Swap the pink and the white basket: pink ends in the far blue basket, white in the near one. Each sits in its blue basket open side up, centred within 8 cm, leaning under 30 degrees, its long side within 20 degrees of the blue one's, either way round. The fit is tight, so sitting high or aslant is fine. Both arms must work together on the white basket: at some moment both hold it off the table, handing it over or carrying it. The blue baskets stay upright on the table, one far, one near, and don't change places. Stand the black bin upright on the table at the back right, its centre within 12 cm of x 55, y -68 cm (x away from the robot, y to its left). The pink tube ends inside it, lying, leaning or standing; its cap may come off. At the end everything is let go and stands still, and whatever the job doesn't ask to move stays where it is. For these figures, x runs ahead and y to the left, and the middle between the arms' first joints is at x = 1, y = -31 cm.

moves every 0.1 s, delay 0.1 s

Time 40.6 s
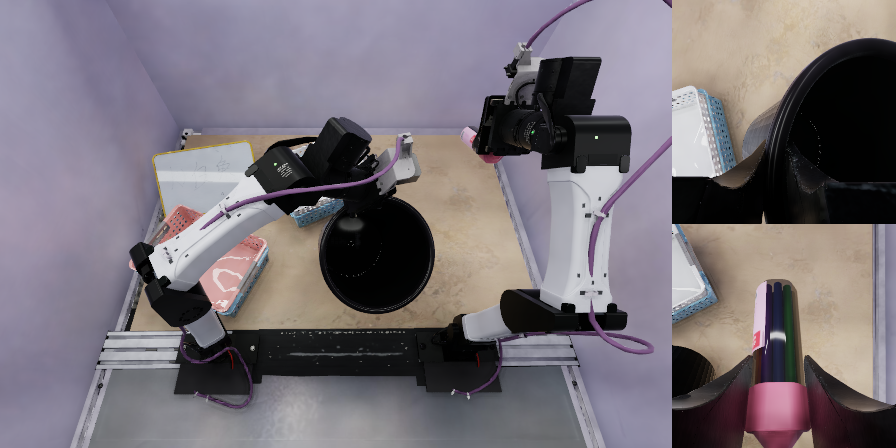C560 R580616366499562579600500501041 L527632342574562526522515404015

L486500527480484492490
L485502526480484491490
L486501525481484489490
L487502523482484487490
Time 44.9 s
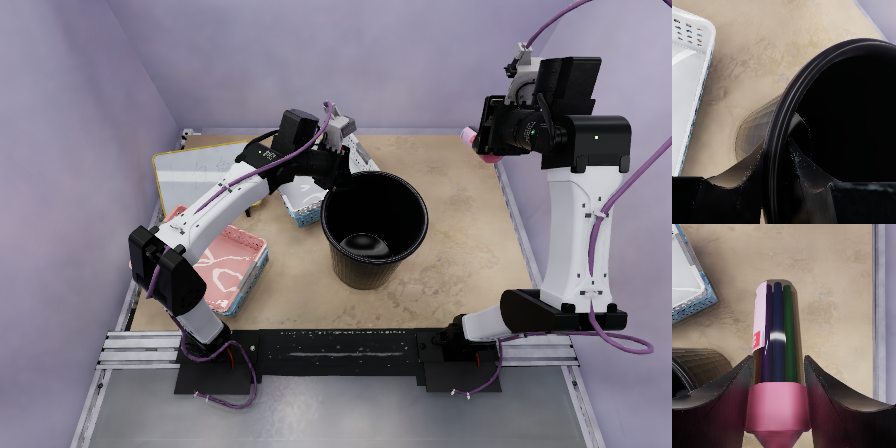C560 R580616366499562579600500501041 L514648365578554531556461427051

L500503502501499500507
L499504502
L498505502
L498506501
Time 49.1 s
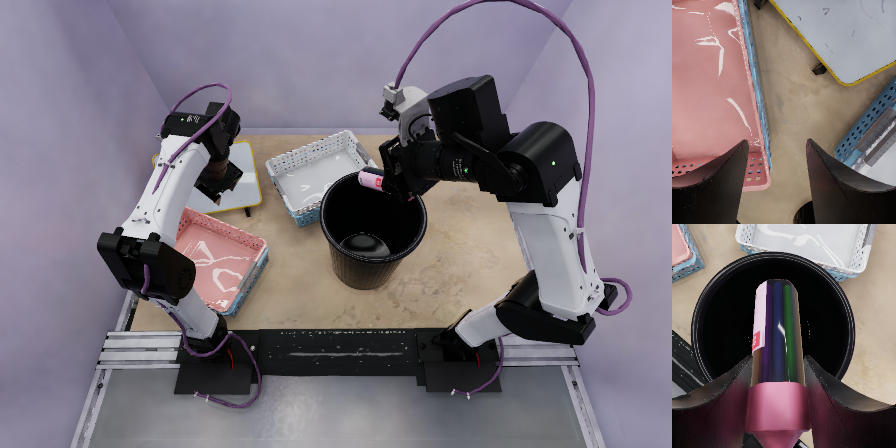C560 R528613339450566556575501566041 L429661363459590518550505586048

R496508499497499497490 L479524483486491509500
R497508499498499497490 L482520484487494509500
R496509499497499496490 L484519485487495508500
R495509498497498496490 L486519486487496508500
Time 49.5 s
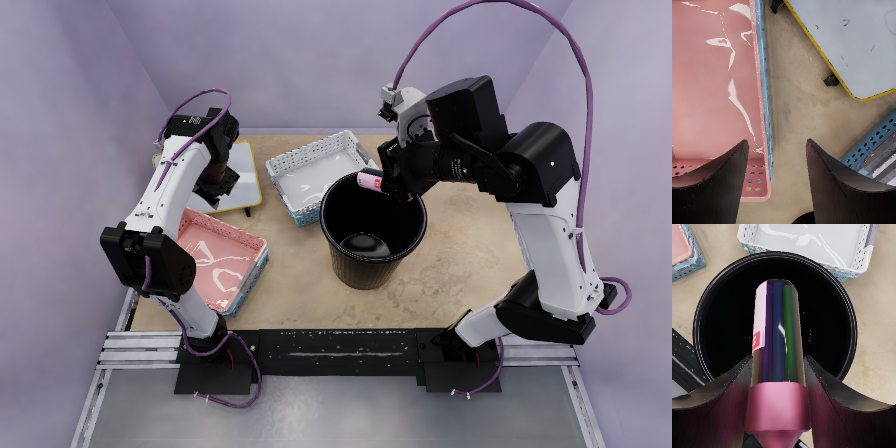C560 R527613339450566556575501567041 L427664362457589514545508589048

R494509498497498496490 L486521486487497508500
R494509498497498496490 L487522486487497507500
R496507498498499497490 L487519487488498507500
R498507499498499497490 L488515489490498507500
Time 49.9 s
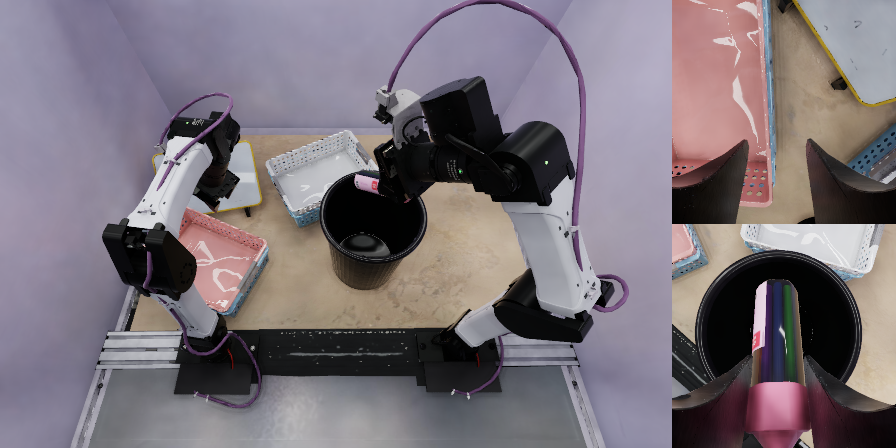C560 R526614339449567554573501568041 L426667361456589510543511589048

R499506499498500497490 L489513490491498507500
R499506499498500497490 L489512490491499507500
R499506499498500497490 L489511489490499507500
R499506500 L490511489490499506500
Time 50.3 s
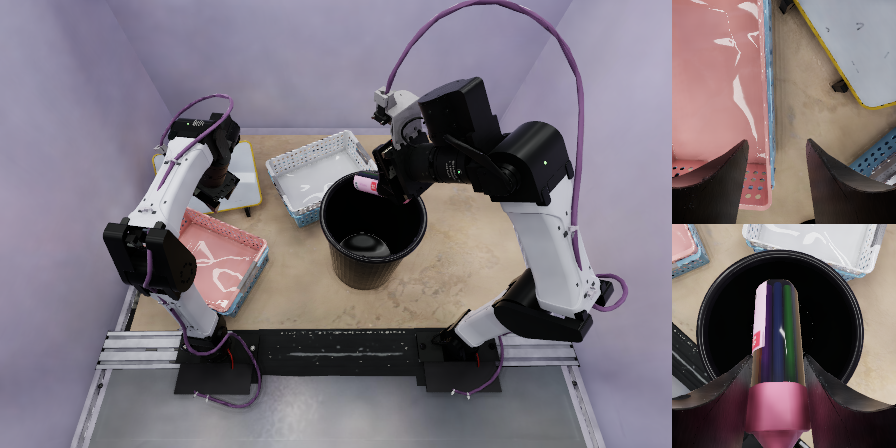C560 R526614338449568553573501568041 L426668361455589510542512590048

R500504500 L491510489491499506500
R501502501 L493507490493499504500
R501500500 L495502491495500503500
L497498494
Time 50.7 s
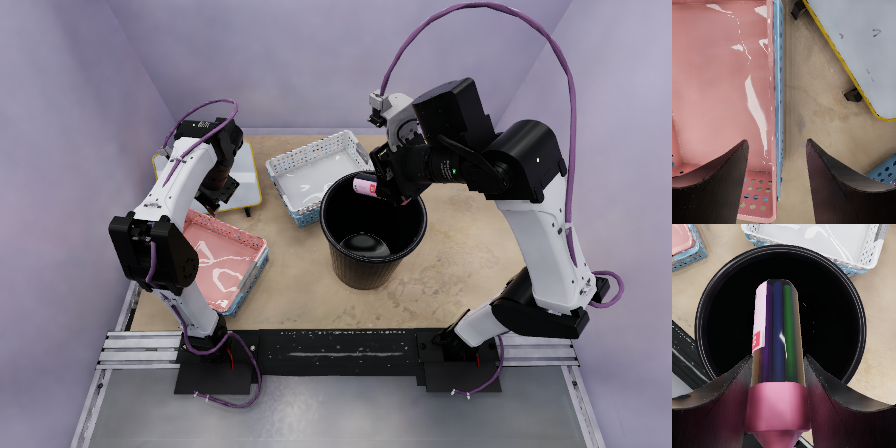C560 R525615338451570552573500568041 L424671360451587504541519589048

L499498497
hold
hold
L501499501
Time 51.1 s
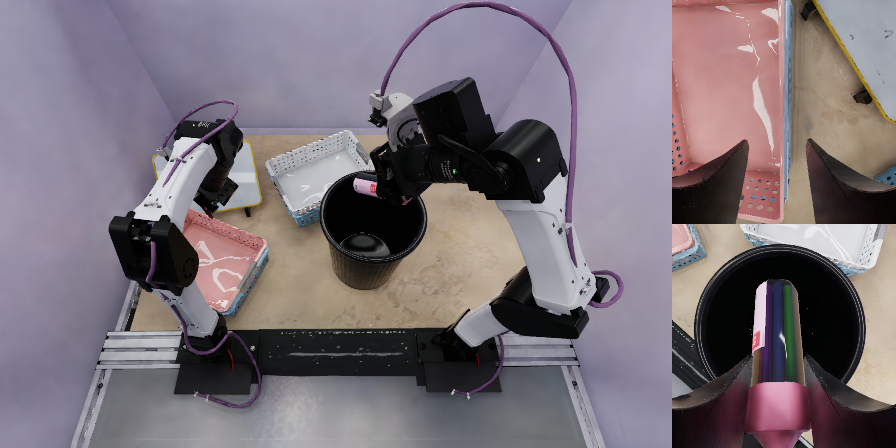C560 R526615338451570552573500568041 L423671359450586502541522589048

L501499502
L501499502
L501499502
L501499502
L501499502
L501499502
L501499502
R499506500500499500490 L501499502
R499512500499498499490 L501499502
R498526501497497497490 L501499502
R498534501497495496490 L501499502
R497538502498493496490
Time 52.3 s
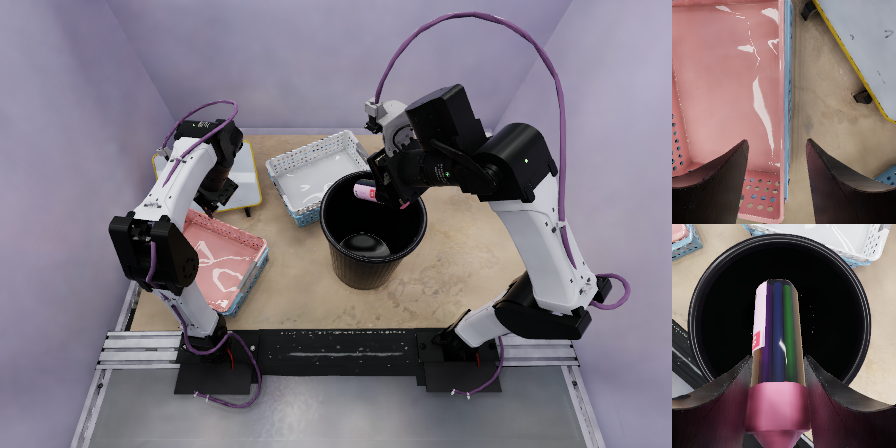C560 R526621338454573550573500569041 L423670359450586502541522589048

R495539502498492497490
R494538503499492498490
R494538504499492499490
R495539504499492499490
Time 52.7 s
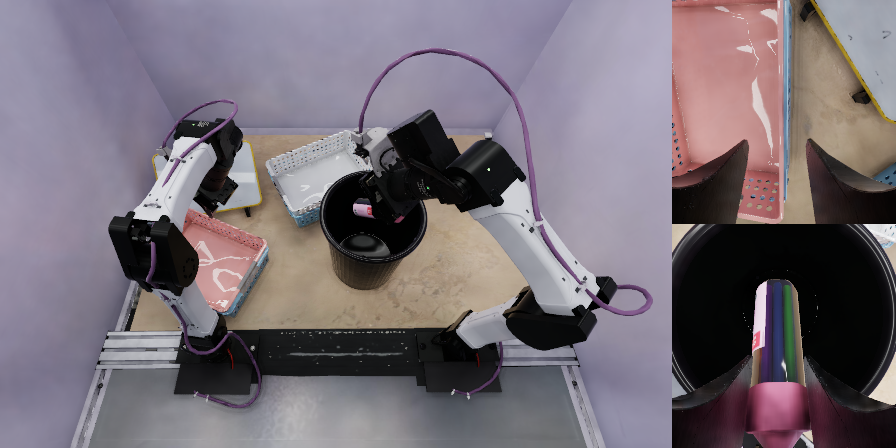C560 R525637337457580542568498573041 L423670359450586502541521589048

R496539504499492499490
R496540504499492500490
R496540504499492500490
R496541503499492500490
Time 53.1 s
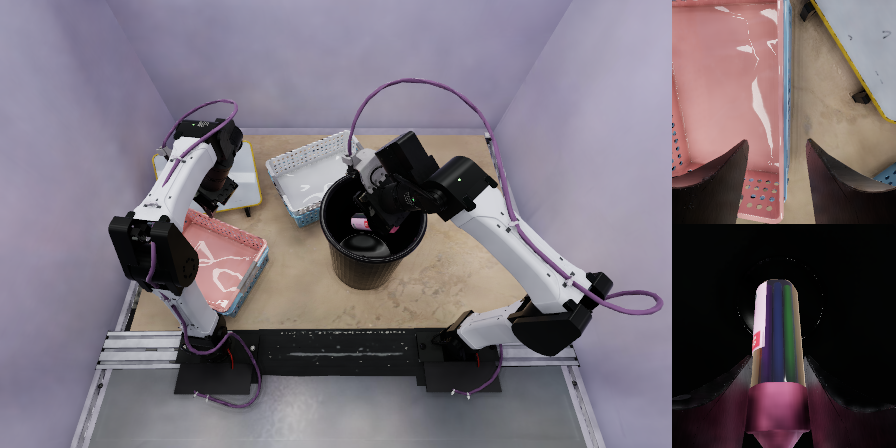C560 R525649338459583536564498577041 L423670359450586502541521589048

R496541503499492499490
R497541503499492499490
R498542503498493499490
R499544503498493499490
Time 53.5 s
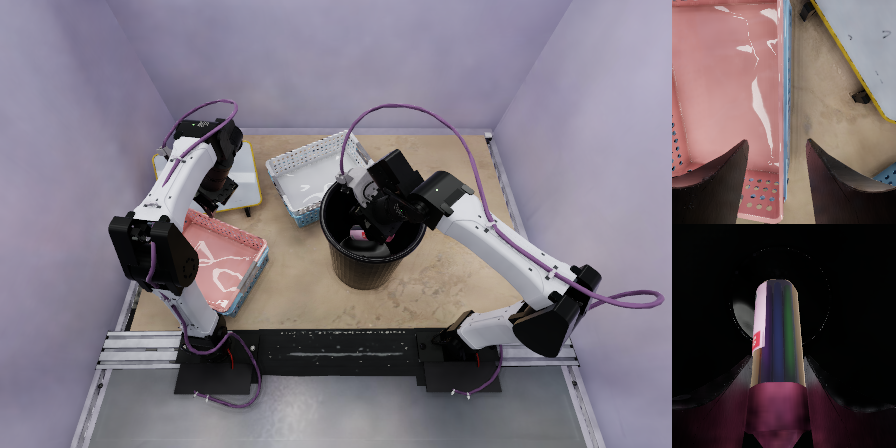C560 R525662338460586532559498581041 L423670359450587502541521589048

R500546503497494499490
R502547502497494499490
R502543503497495499490
R502537502497496500490
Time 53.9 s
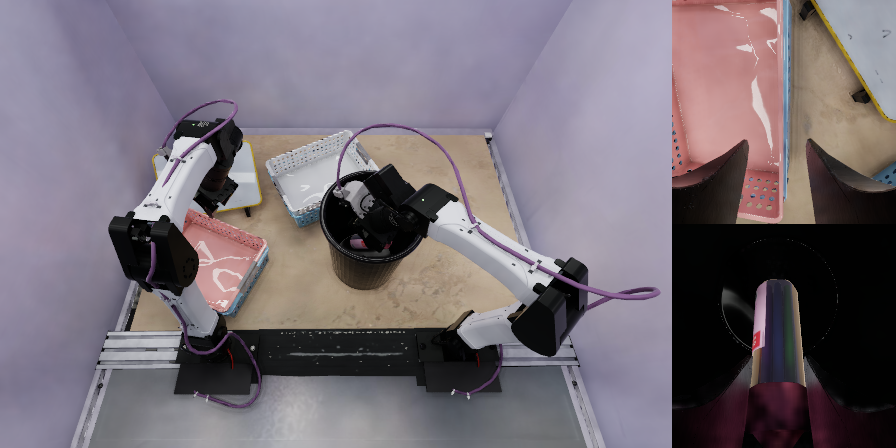C560 R526677339462588528555498583041 L423670359450587502541521589048

R501531502497497501490
R501526501498497501490
R502524499498497501490
R502522498497498501490
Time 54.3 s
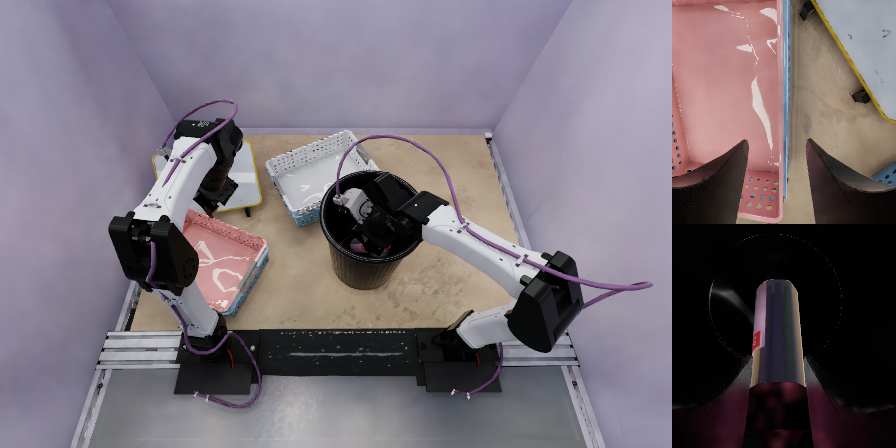C560 R526682340462588527554497584041 L423670359450587502541521589048

R502520497497498500490
R502518497497498500490
R502518496497498500490
R503519495496498500490
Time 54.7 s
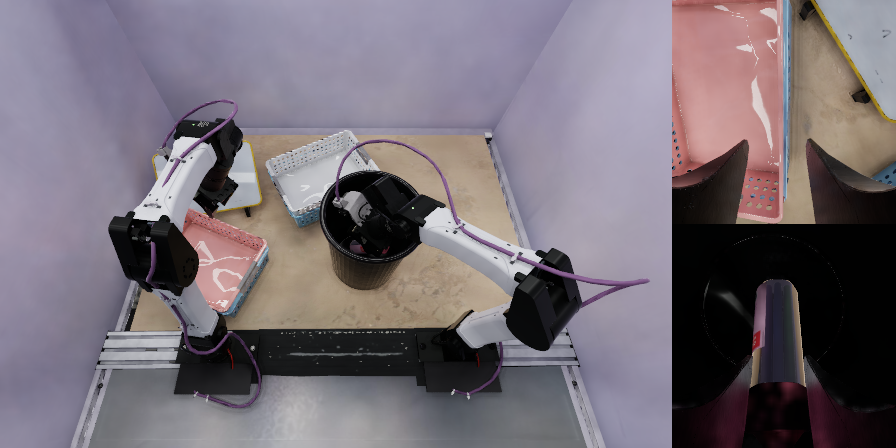C560 R525686340462588527554497584041 L423670359450587502541521589048

R504519495496499500490
R503517495496499500520
R504514494496499500520
R504511495497499500519
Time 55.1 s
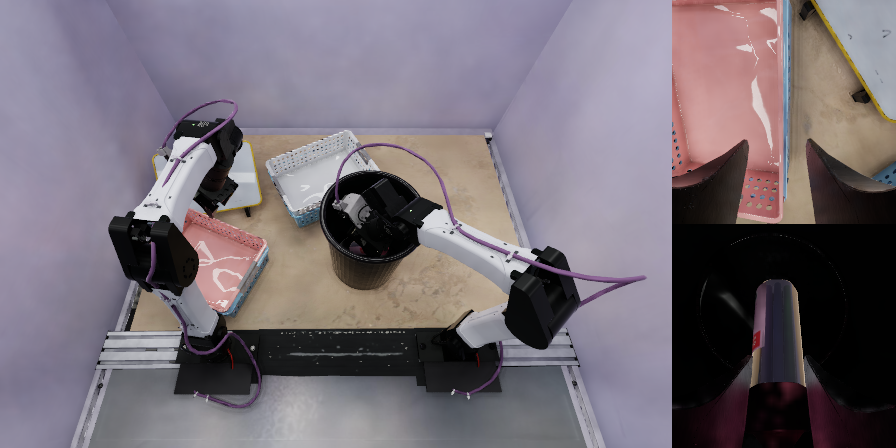C560 R525688341462588527554497584050 L423670359450587502541521589048

R505511493496499500500
R505512492496499499500
R506512492495499499500
R506510492496499499500
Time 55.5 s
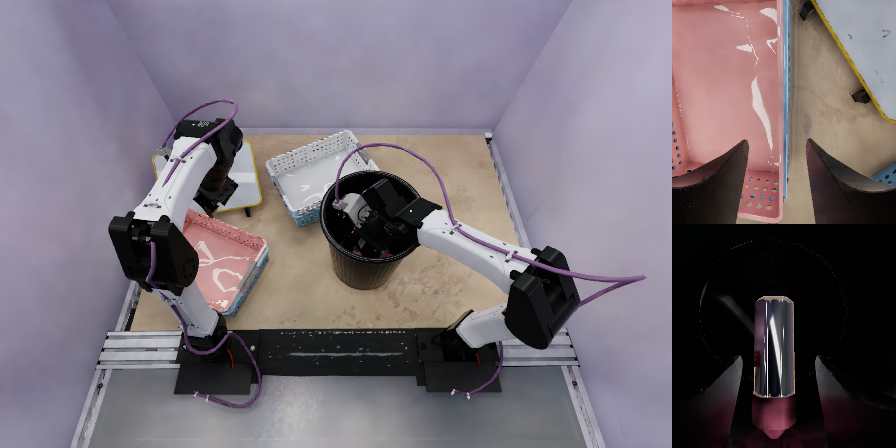C560 R525689340461588527553498585060 L423670359450587502541521589048

R504506495497499500500
R502504497
R500501498
hold
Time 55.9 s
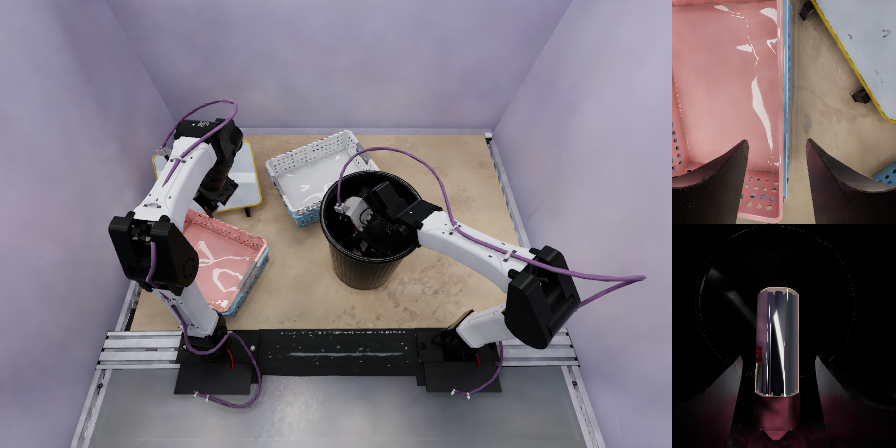C560 R526691339461589524553500585060 L423670359450587502541521589048

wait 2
R501495500
R501489500
R499477499
R497463500
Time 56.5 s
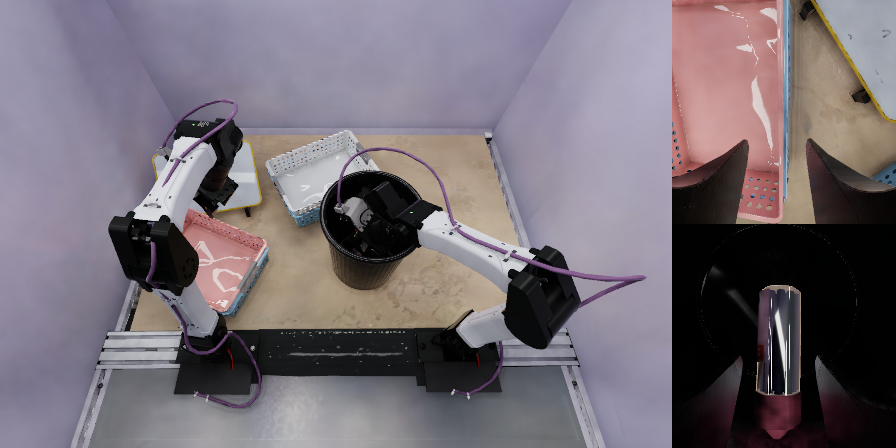C560 R527691339461589523553501585060 L423670359450587502541521589048

R492451502503501502500
R490447499504502502500
R490448495504503501500
R490448492504504500500
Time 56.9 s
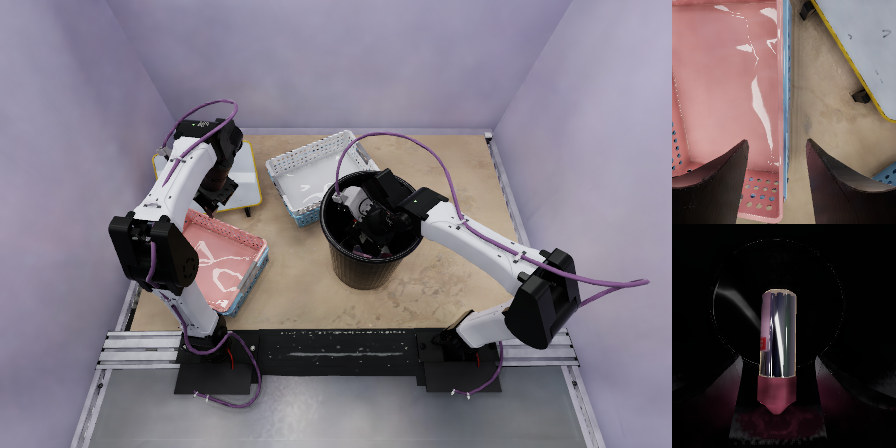C560 R524680340460588525552500585060 L423670359450587502541521589048

R491446493505506500500
R492447495505508500500
R493449495505509499500
R493451494505510499500
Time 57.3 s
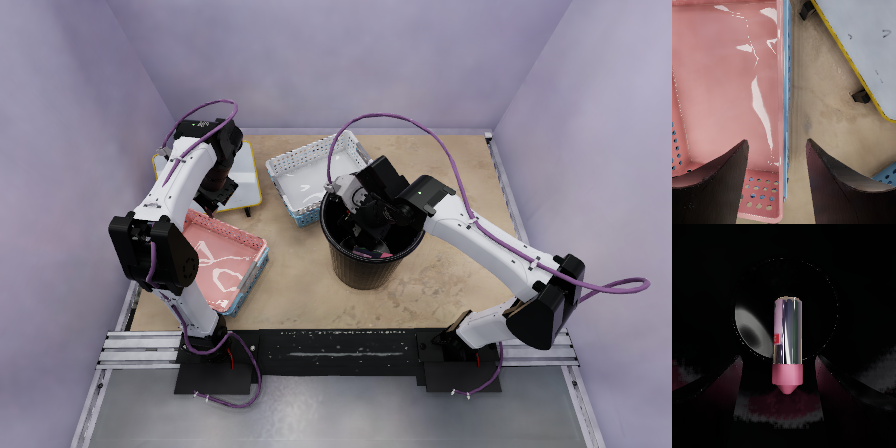C560 R519665339458586529552497585060 L423670359450587502541521589048

R492455494505511498500
R492458494505512497500
R491459493506513497500
R491458493507514497500
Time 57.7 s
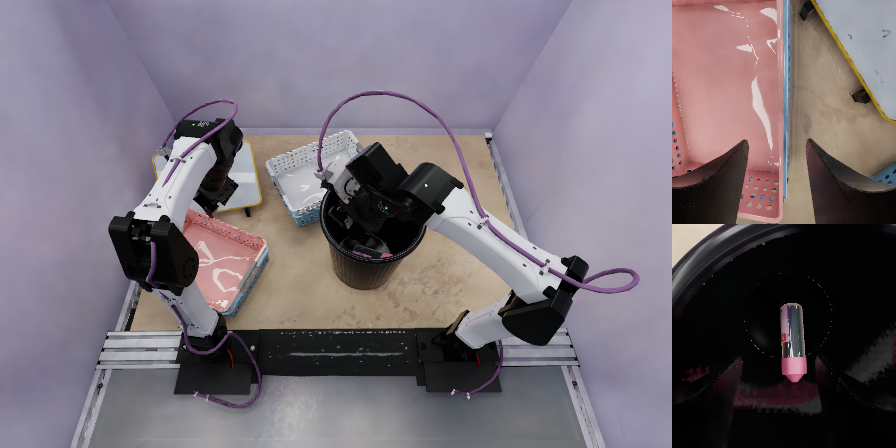C560 R514651337458584535556493583060 L423670359450587502541521589048

R491459492509515498500
R491460491511516499500
R488467489514518499500
R487473488515519498500
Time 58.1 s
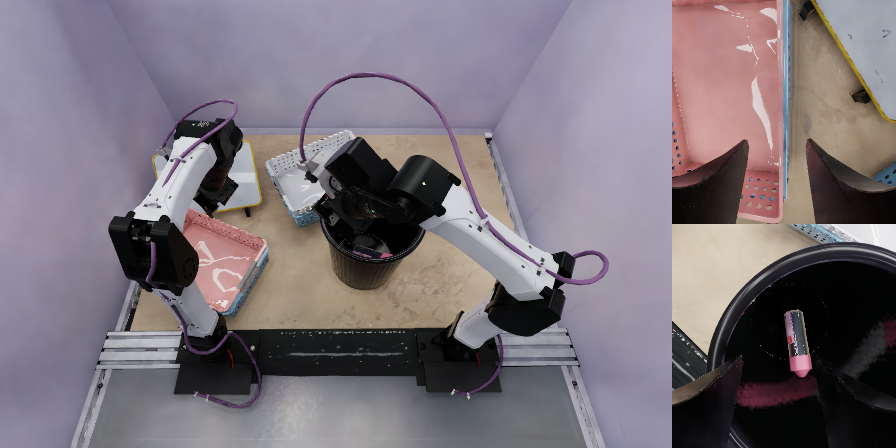C560 R507639333461580545561487578060 L423670359450587502541521589048

R490481492514518498500
R493489497513517498500
R496495500513517499500
R497495501513516500500
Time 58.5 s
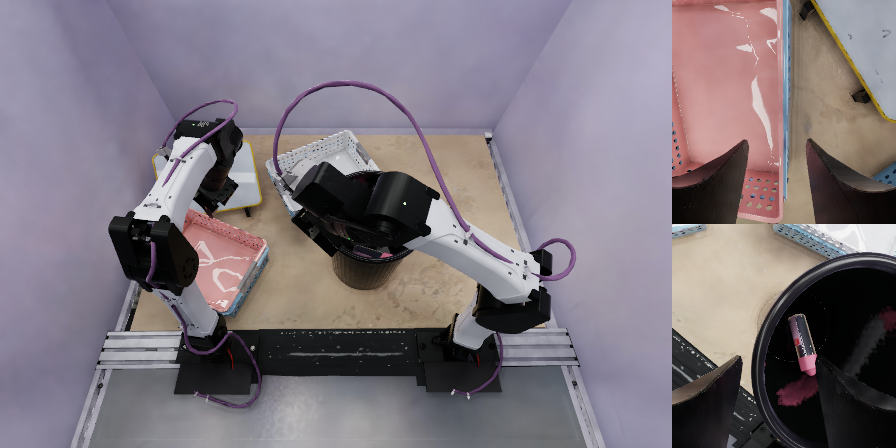C560 R501635327467577555567478571060 L423670359450587502541521589048

R495494501512514501500
R495495501510512501500
R497495503509511501500
R498494504509510501500
